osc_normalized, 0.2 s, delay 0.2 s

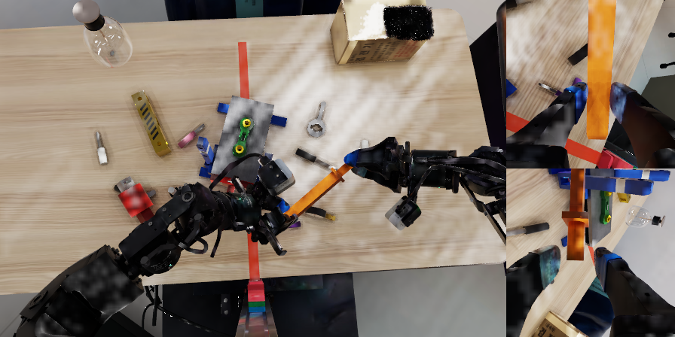R 287 -179 158, 24 81 -54, 20 50 84, 28. L 210 -73 119, 0 -74 -68, -79 -42 45, 20. Camera 154 1 750, 22 -2 -98, -5 -100 1

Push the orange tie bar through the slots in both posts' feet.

[-0.004, 0.000, -0.004, 0.011, -0.013, 0.001, 1.00, 0.000, 0.000, 0.000, 0.000, 0.000, 0.000, 1.00]
